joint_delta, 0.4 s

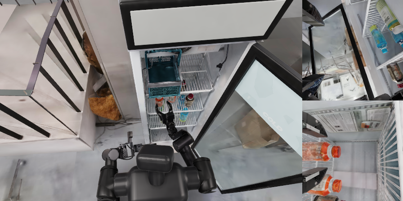R joints 1 -13 20 -132 -15 39 -20, 539 -93 391, 98 17 -11, 17 -98 0, 71. L joints 13 10 4 -121 66 81 -16, 287 -19 219, 18 -93 -32, -28 -36 89, 106. Camera -86 9 1480, 52 -2 -86, -8 -100 -3

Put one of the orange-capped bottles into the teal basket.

R375496517606433512471499
